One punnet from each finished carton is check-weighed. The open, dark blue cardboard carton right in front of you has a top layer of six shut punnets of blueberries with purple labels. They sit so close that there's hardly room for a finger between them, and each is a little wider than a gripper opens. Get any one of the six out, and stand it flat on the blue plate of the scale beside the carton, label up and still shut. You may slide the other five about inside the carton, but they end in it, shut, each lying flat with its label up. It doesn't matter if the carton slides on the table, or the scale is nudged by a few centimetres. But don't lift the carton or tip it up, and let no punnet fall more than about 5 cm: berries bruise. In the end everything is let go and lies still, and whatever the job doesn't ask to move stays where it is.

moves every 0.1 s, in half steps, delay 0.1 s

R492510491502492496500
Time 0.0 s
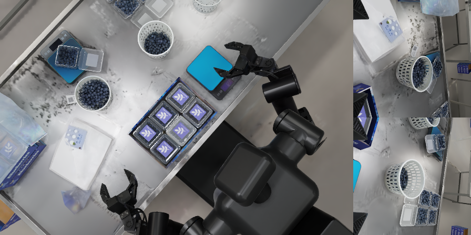C587 R544792328427558535544501590103e629781241 L433791203455558568584501555104e531783133

R484520482505486493500
R475536469506476489500
R470548460505468485500e552474534
R466552456507466483500e553472547
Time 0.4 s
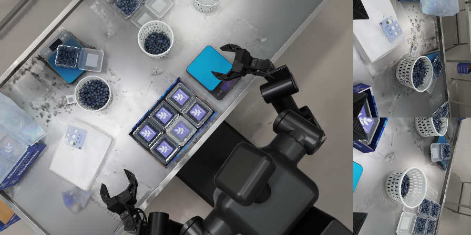C587 R540796324426561528532496595103e632779242 L433791203455558568584501555104e531783133

R467552457508466482500
R464552451507466483500
R463550453508466482500
R463550453507466483500
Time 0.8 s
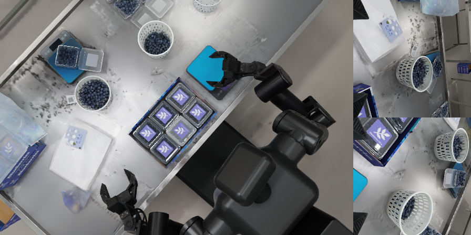C587 R532807314429569513505487599103e640774254 L433791203455558568584501555104e531783133

R461546454508466485500
R463546456508466485500
R460546455508464485500
R463546458509466484500
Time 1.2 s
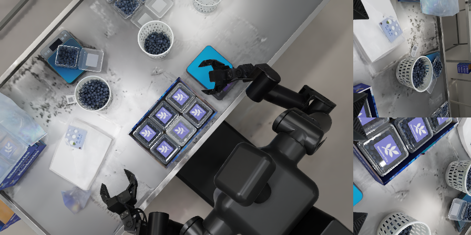C587 R524816305435576501480482596103e639771266 L433791203455558568584501555104e531783133

R464546460509466484500
R464544460508466485500
R464544463509466486500
R465542467509466486500
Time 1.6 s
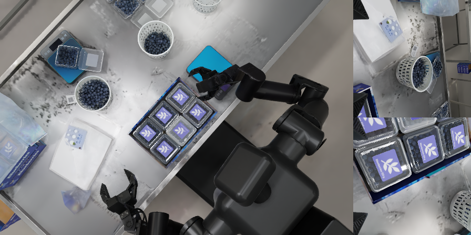C587 R518825298444582492459480589103e634770277 L433791203455558568584501555104e531783133

R469540471508468485500
R478524485505480490500
R481520488505482493500
R485522489506482492500
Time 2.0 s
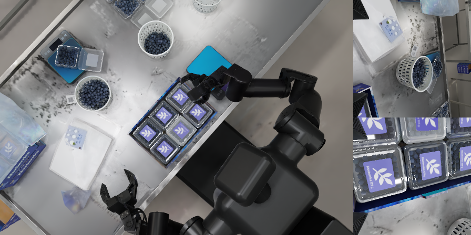C587 R513832292453587486442481579103e626770284 L433791203455558568584501555104e531783133

R486522488505484493500
R488516489503488495500
R490512492502492496500
R490508492503492497500
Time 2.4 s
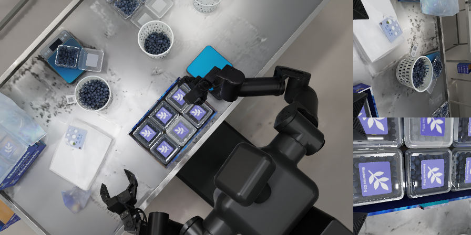C587 R511836290458590484434482573103e621770287 L433791203455558568584501555104e531783133

R492508494503492497500
R492508491500492497500
R492508494500492497500
R493508495503492497500
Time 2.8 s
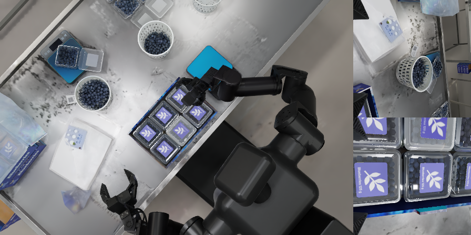C587 R510837289461591483429483569103e618770288 L433791203455558568584501555104e531783133

R493508495503494497500
R496504496
hold
hold
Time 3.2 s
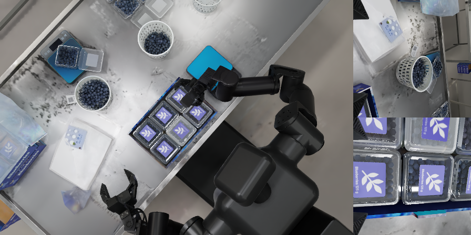C587 R509839289463591483427483566103e616770289 L433791203455558568584501555104e531783133

hold
R493510498
R487522498
R483530496
R483532496
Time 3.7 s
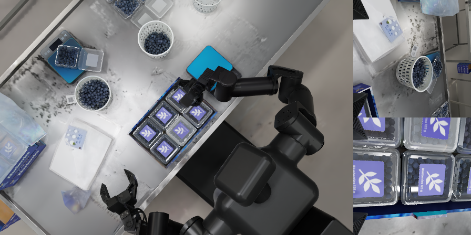C587 R508841288463591483427483566103e615771288 L433791203455558568584501555104e531783133

R485530495
R488528495
R492516497
R495514497
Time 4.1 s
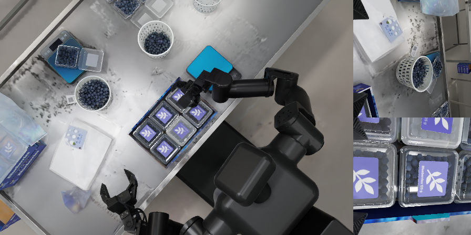C587 R505847288463591483427483566103e612773287 L433791203455558568584501555104e531783133

R492514497
R493516495
R493512498
R494510500
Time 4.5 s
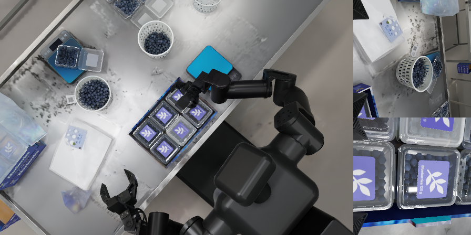C587 R504850287463591483427483566103e610774286 L433791203455558568584501555104e531783133

R495510497
R496512496
R497510497
R499508499
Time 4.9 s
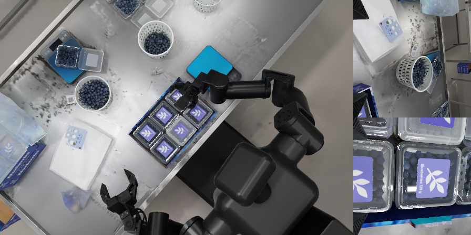C587 R503851287463591483427483566103e609774285 L433791203455558568584501555104e531783133

R499504499
hold
R499502499499500501490
R499502499499500501490
